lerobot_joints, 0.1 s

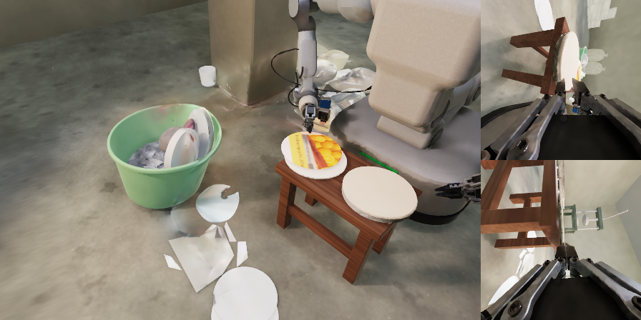R joints -112 24 -1 99 -62 -7 66, 188 -216 11, 76 65 0, 0 0 100, 2. L joints 156 -31 -71 -118 -110 32 33, 209 238 64, 45 -79 -42, 21 -36 91, 15. Camera 1022 328 698, -51 -56 -65, -74 67 0
{"right_j1.pos": -112.3, "right_j2.pos": 23.6, "right_j3.pos": -1.3, "right_j4.pos": 98.6, "right_j5.pos": -61.8, "right_j6.pos": -7.2, "right_j7.pos": 66.4, "right_grip.pos": 2, "left_j1.pos": 155.8, "left_j2.pos": -30.8, "left_j3.pos": -71.3, "left_j4.pos": -118.2, "left_j5.pos": -110.0, "left_j6.pos": 32.2, "left_j7.pos": 33.2, "left_grip.pos": 15}

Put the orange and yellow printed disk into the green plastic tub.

{"right_j1.pos": -113.3, "right_j2.pos": 22.4, "right_j3.pos": -1.0, "right_j4.pos": 99.8, "right_j5.pos": -61.1, "right_j6.pos": -7.9, "right_j7.pos": 66.7, "right_grip.pos": 0, "left_j1.pos": 155.8, "left_j2.pos": -30.8, "left_j3.pos": -71.3, "left_j4.pos": -118.2, "left_j5.pos": -110.0, "left_j6.pos": 32.2, "left_j7.pos": 33.2, "left_grip.pos": 15}
